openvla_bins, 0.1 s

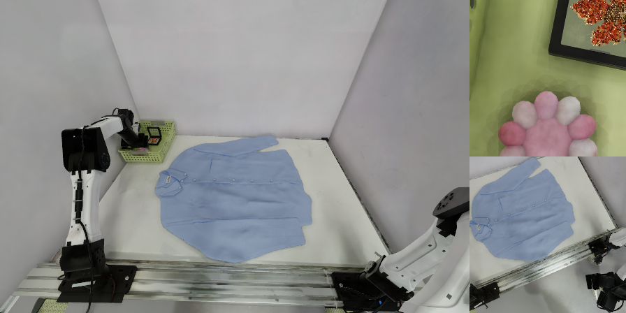R 221 424 382, 2 74 68, 96 18 -22, 93. L -496 -49 976, -9 37 92, 99 -8 13, 74. Camera 652, 2 -75 -66

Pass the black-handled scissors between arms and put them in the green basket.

128 132 130 128 128 127 254 129 124 123 130 129 129 203
